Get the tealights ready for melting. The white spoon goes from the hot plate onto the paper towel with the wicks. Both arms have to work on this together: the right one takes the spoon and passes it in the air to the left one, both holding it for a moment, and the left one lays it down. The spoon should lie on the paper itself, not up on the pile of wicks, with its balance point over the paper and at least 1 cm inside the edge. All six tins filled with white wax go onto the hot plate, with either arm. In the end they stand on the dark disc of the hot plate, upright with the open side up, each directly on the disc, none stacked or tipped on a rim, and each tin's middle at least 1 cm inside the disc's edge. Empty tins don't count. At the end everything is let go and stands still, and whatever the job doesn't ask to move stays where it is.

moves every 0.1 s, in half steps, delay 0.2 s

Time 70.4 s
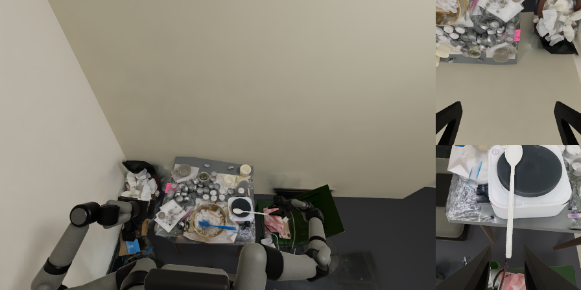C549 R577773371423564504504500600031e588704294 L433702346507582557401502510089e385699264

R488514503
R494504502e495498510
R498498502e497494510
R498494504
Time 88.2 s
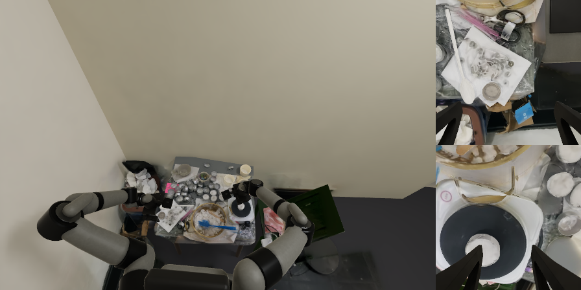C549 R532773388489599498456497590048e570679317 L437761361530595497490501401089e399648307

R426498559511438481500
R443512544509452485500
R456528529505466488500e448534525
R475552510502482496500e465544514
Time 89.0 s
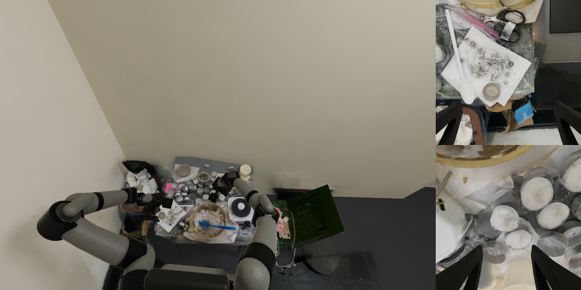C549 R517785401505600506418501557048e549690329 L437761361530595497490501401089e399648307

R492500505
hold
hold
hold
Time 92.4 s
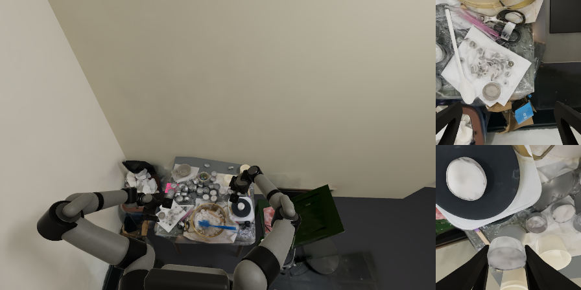C549 R541768396503600508407500536034e565680322 L437761361530595497490501401089e399648307

R503526482498496500490
R501516490
R502508496500500500504
hold
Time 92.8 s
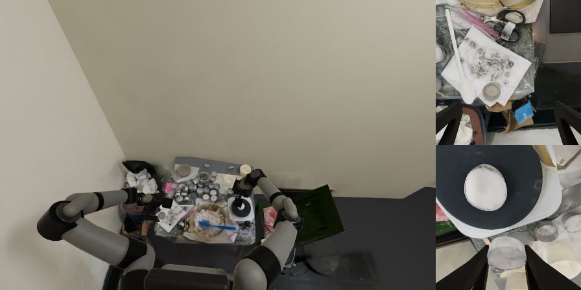C549 R542773394502600508406499534034e567681320 L437761361530595497490501401089e399648307

R502500500500500498490
R504500500
R502500500500500500504
hold
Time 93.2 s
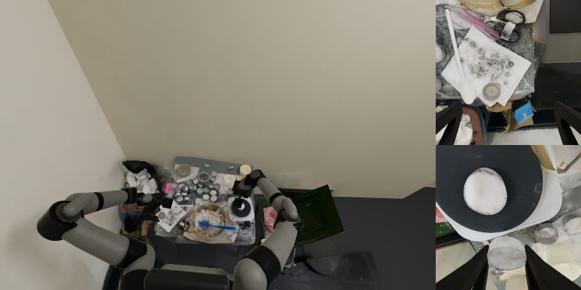C549 R541773393502600508406499533034e567681320 L437761361530595497490501401089e399648307

R502500500500500498490
R506508494
R509516485502500500504
R507522482
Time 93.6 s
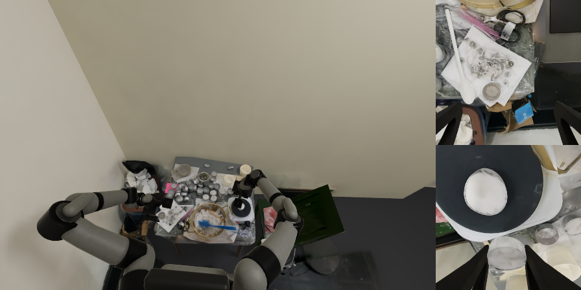C549 R542773393502600508406500533034e567681320 L437761361530595497490501401089e399648307

R507526482500500500490
R501522486
R497518488500500500504
R498510494
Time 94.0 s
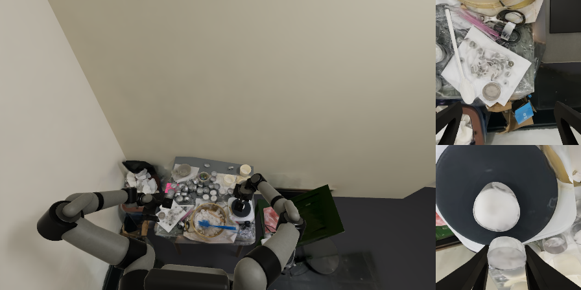C549 R543777390503600508406500533034e569682319 L437761361530595497490501401089e399648307

R500506498500500502490
R500502500500500502514
R500502498500500500510
R500500498500500500506
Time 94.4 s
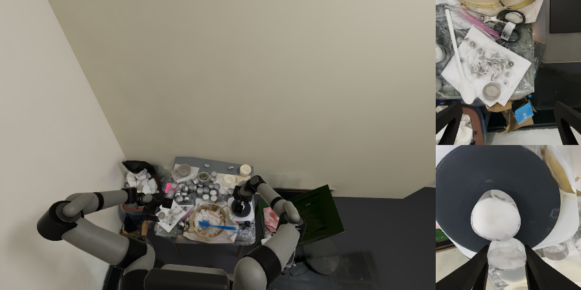C549 R543779389503600508406500533036e569683318 L437761361530595497490501401089e399648307

hold
hold
hold
R500486504
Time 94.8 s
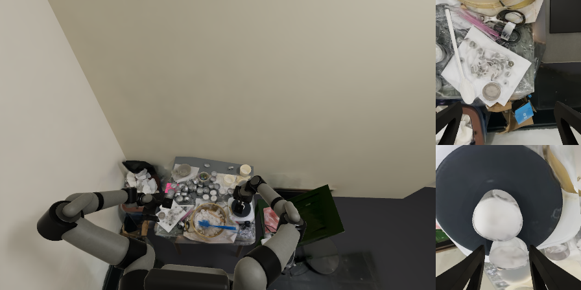C549 R543779389503600508406500533043e570682318 L437761361530595497490501401089e399648307

R504472506
R496462506500502500500
R484456505498504500500
R445472514498514502505
R415490522498524502505
R377502524494530506500
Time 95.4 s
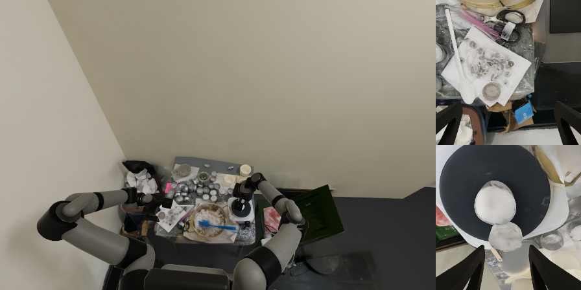C549 R541772391504600508408501539044e568681319 L437761361530595497490501401089e399648307

R357506523492532507500
R355508523494532506500
R359504525494534506500e430548535
R373504520494532506500e428548529
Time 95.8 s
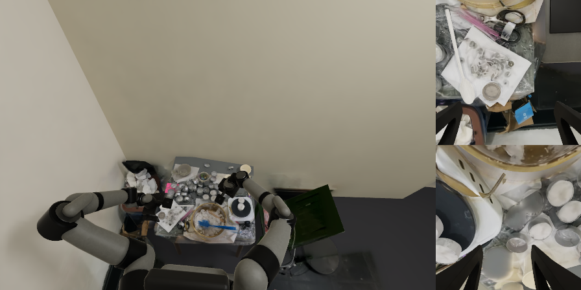C549 R517773396503600504419500559047e559685325 L437761361530595497490501401089e399648307

R383510516494528504500
R418528509496518502500
R440540506496512502500
R472552504498506502500
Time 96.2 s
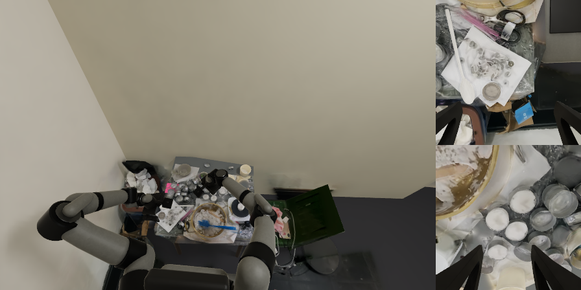C549 R495775400500600501433500574047e546692329 L437761361530595497490501401089e399648307

R490558501
R494546496
R494532496
R490512501
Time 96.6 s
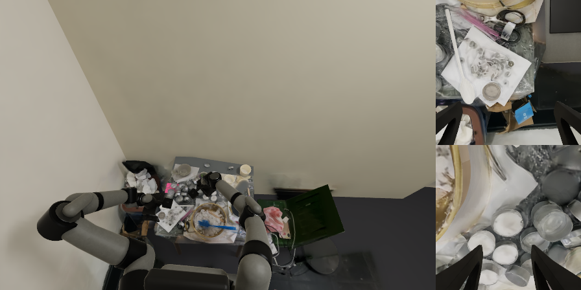C549 R494785400501600499436501577047e539697331 L437761361530595497490501401089e399648307

R492502503
R494498502
R496498500
R496498500
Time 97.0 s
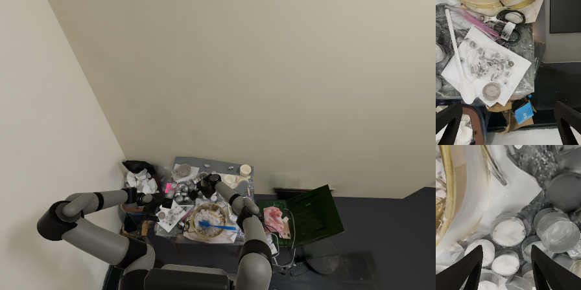C549 R493787401500600499436500577047e537699331 L437761361530595497490501401089e399648307

hold
R496508500
R494518498
R494528496
R494532494
R496528496
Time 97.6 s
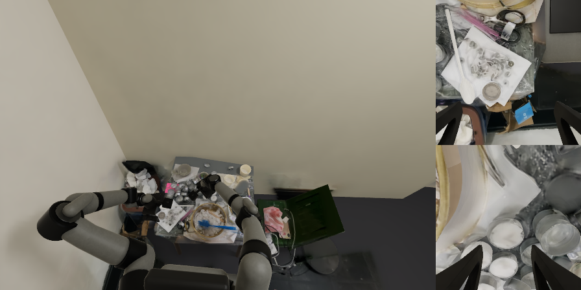C549 R492789401500600500435500576047e535700331 L437761361530595497490501401089e399648307

R494520496
R494514498
R496508498
R498504500500500500480
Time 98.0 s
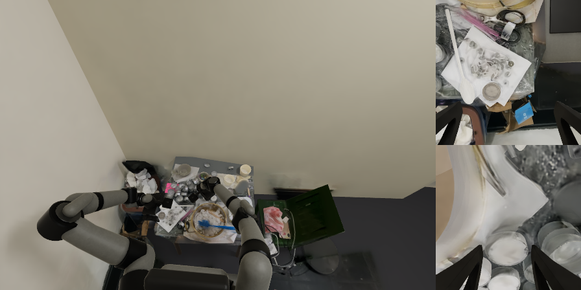C549 R492794400500600500435500576047e533701330 L437761361530595497490501401089e399648307

R498502498500500500480
R496502498500500500488
R498502500500500500488
R500502500500500500488
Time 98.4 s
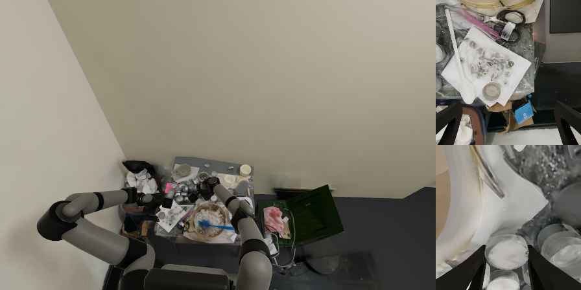C549 R492794400500600500435500576040e532702331 L437761361530595497490501401089e399648307

hold
hold
R506492500
R510480501
R512466501
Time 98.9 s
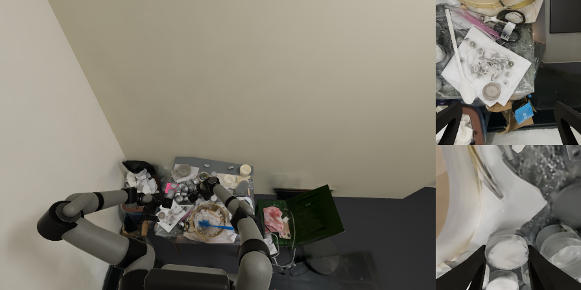C549 R491794400500600500435500576040e533701330 L437761361530595497490501401089e399648307

R512454505
R510428505
R510408505
R532408500500516498490
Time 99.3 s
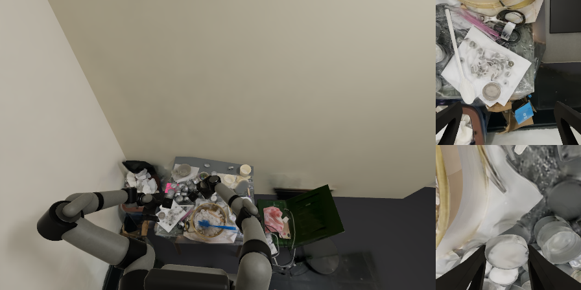C549 R491786400499600499434500575040e539698330 L437761361530595497490501401089e399648307

R552420493500528498490
R591456474498550496490
R618478462500566496490
R629490456500572496490e595490454
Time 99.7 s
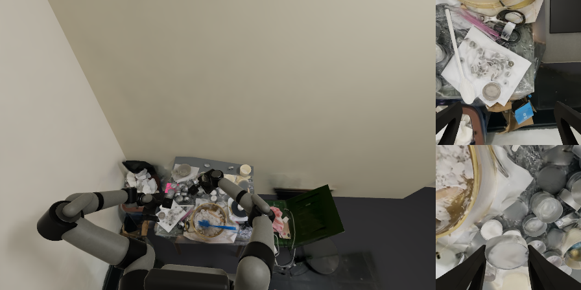C549 R498770398498600500449499586040e551691328 L437761361530595497490501401089e399648307

R626492458500570498490e583496453
R600494463498558500490
R584498466498548500490
R555506480500530500490
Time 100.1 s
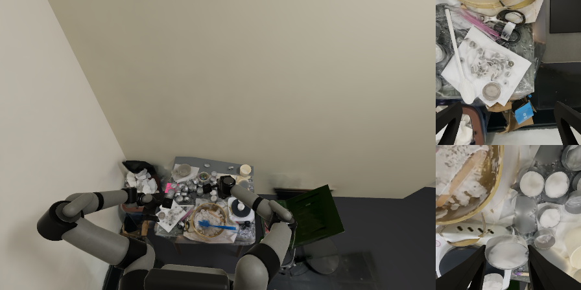C549 R521769389500600500493500600040e566689320 L437761361530595497490501401089e399648307

R535518486500514500490
R521524489498506500490
R515522491
R508512495
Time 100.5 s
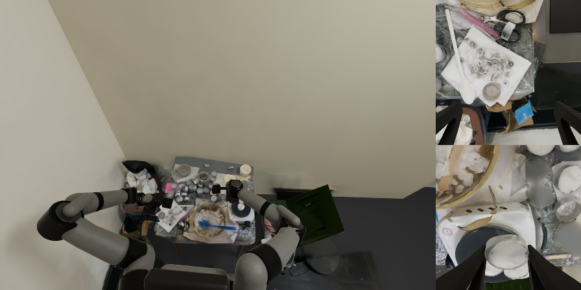C549 R529772386500600500506500600040e571689317 L437761361530595497490501401089e399648307

R504502500
R504498502
R504498502
R504498502
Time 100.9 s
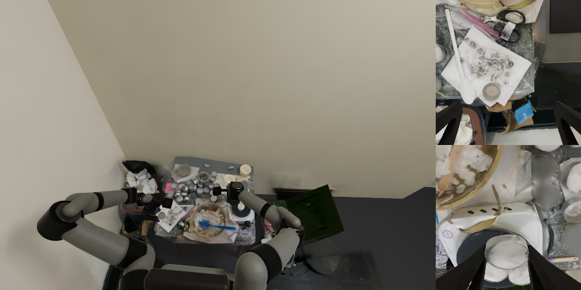C549 R529774385500600500507500600040e571690316 L437761361530595497490501401089e399648307

R504498502
R504498502
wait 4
R508506501
R516514501
R520522499
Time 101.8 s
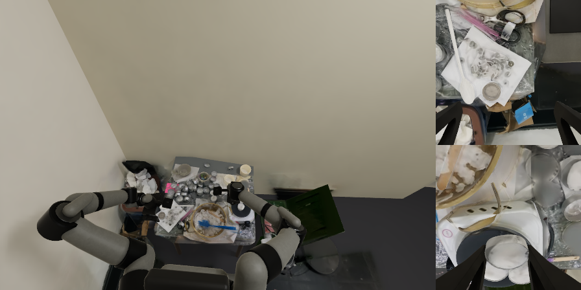C549 R530774385500600499507501600040e572691316 L437761361530595497490501401089e399648307

R518528493
R512526493
R510520495
R504510498
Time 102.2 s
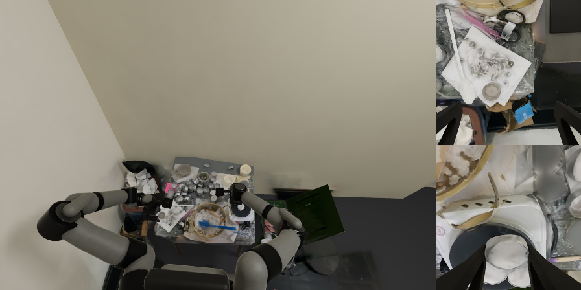C549 R533778385500600499508501600040e572692315 L437761361530595497490501401089e399648307

R502504500
R500502500500500500514
R500502500500500500508
R500502500500500500505
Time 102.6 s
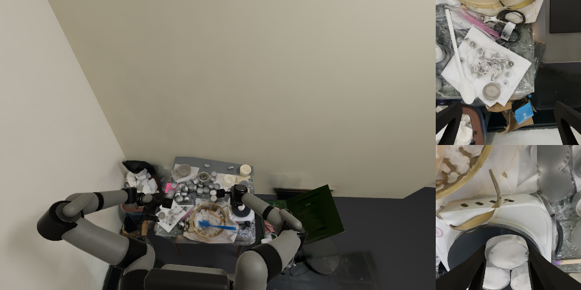C549 R534779384500600499508501600041e573693315 L437761361530595497490501401089e399648307

hold
hold
hold
R496484500
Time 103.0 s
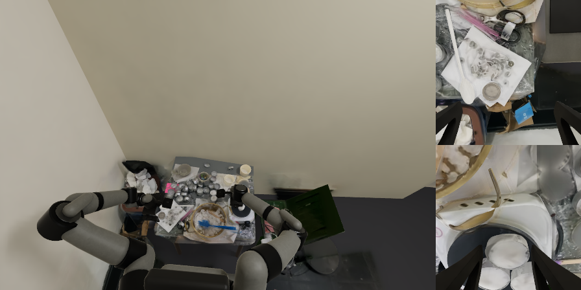C549 R534779384500600499508501600047e573692315 L437761361530595497490501401089e399648307

R494466500
R492458505502492498500
R488460507502484498500
R475480512502462496507
R461496515504442494507
R449502519505430492504
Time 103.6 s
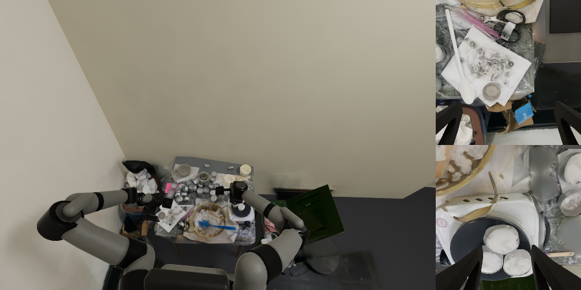C549 R531772387500600501495499600049e572689316 L437761361530595497490501401089e399648307

R441500524505424492500
R440500528505420492500
R440500528507420491500
R440502526507422491500
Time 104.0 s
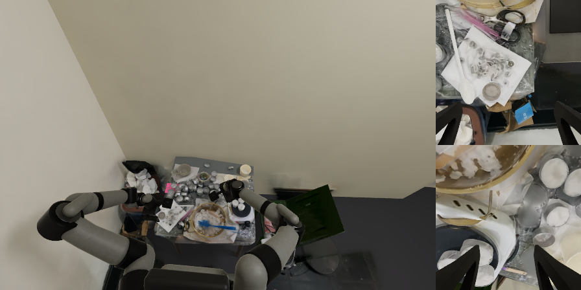C549 R520773392503600507445496583053e568688319 L437761361530595497490501401089e399648307

R438500528507422491500
R440498526506428494500e450514529
R442494526506434494500e450512527
R455512519506452496500
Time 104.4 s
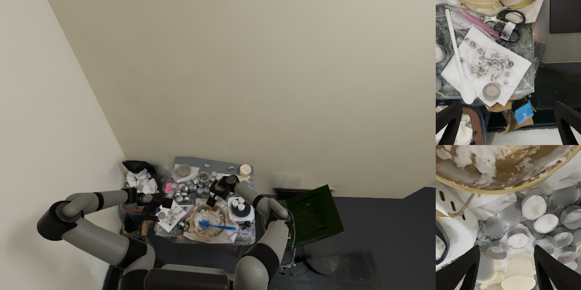C549 R510774396504599513409499541053e559689324 L437761361530595497490501401089e399648307

R466532506502466498500
R480550501500482500500
R490562499500494500500
R492552497
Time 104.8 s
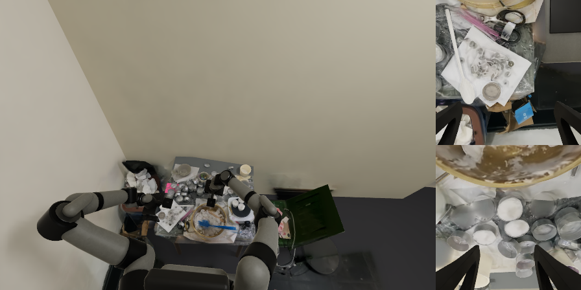C549 R505778399503599517401500517053e551692328 L437761361530595497490501401089e399648307

R492538497
R492514501
R492500501
R496498502
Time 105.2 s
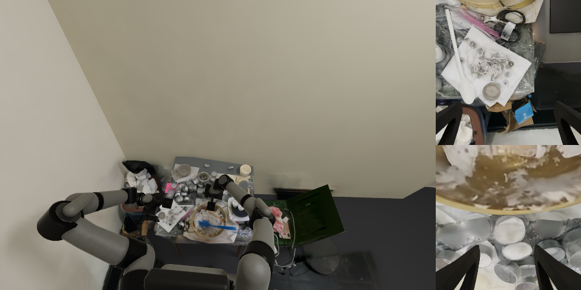C549 R504787399503599516401500517053e548696328 L437761361530595497490501401089e399648307

R498498502
R494496502
R496498500
R496498500
hold
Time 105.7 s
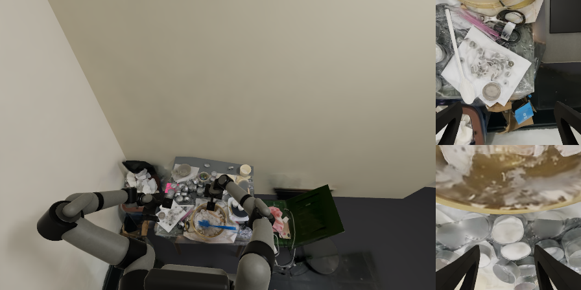C549 R504787399502599516401500517053e547697328 L437761361530595497490501401089e399648307

hold
R498518500
R498534500
R496542496
R498538494
R496522498
R496512498
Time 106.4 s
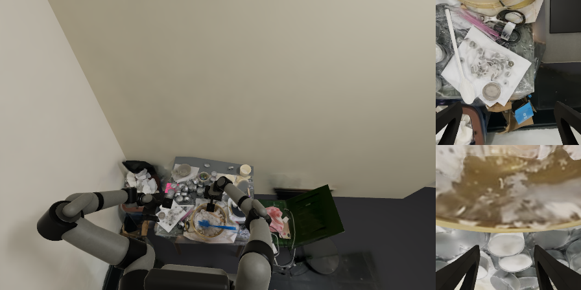C549 R504793399503599517401500516053e544699329 L437761361530595497490501401089e399648307

R498504498500500500474
R500502500500500500474
R502502500500500500485
R500502500500500500493
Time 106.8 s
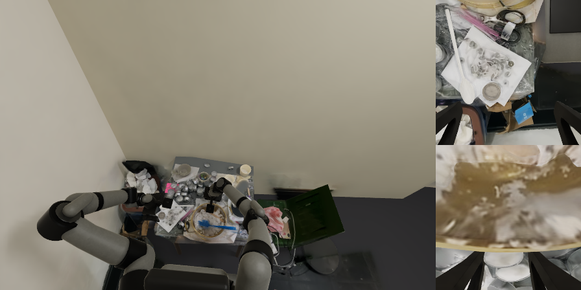C549 R503794399503599517401500516034e543700329 L437761361530595497490501401089e399648307

R500502500500500500493
R500502500500500500493
R508490497
R514476495
R514450497
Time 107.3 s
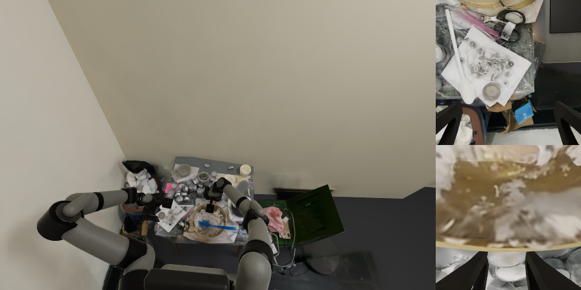C549 R503794399502598517401499516034e544699329 L437761361530595497490501401089e399648307

R512428503
R512406501502504500490
R518396495502508500490
R550422465502518498504
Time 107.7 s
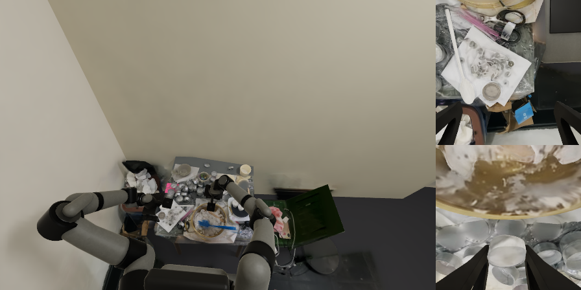C549 R503782397501599516401498516034e552694327 L437761361530595497490501401089e399648307

R576452441502526496500
R602482411498534496490
R612490405498538496490e605464415
R601488415500534496504e585468420
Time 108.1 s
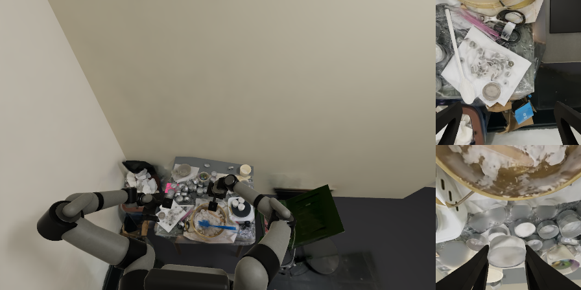C549 R513770386503599517404498530034e567685319 L437761361530595497490501401089e399648307

R579492427500530498500
R555508454498520500490
R539518477498512500490
R524522500500506500504
